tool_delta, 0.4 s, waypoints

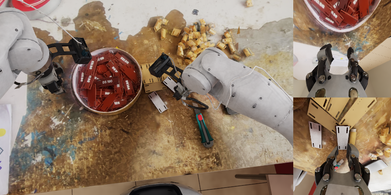R 113 802 265, -14 98 12, 65 0 76, 26. L -255 674 245, 0 100 -1, 44 -1 -90, 45. Camera 820, 0 96 29, 100 0 0

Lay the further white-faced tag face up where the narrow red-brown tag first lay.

R499499496500500500474 L500500500500500500501
